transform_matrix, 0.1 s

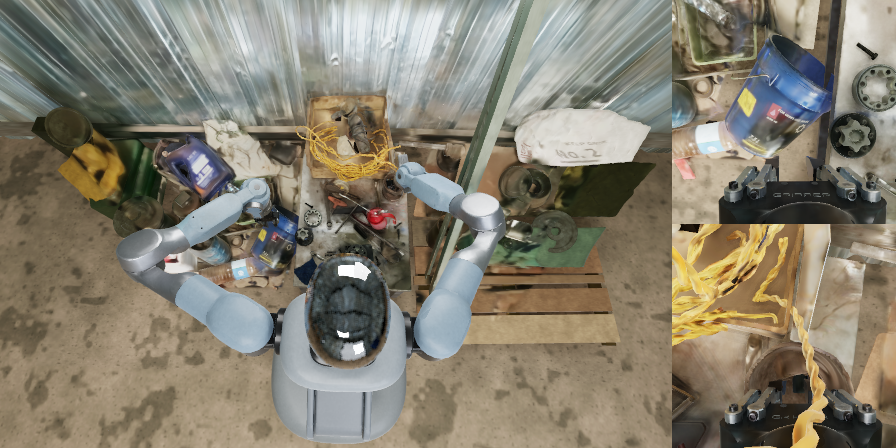R 653 -218 70, 33 7 -94, 20 -98 0, 24. L 411 282 162, -1 0 -100, 7 -100 0, 30. Camera -26 18 1388, 35 1 -94, 3 -100 0
right matrix: 0.920 0.202 0.335 0.653 0.189 -0.979 0.071 -0.218 0.342 -0.002 -0.940 0.070; gripper: 0.024
left matrix: 0.997 0.071 -0.005 0.411 0.071 -0.997 0.000 0.282 -0.005 0.000 -1.000 0.162; gripper: 0.030

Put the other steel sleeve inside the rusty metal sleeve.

right matrix: 0.919 0.201 0.339 0.639 0.188 -0.980 0.073 -0.221 0.346 -0.003 -0.938 0.112
left matrix: 0.997 0.072 -0.005 0.411 0.072 -0.997 -0.001 0.283 -0.005 0.000 -1.000 0.162
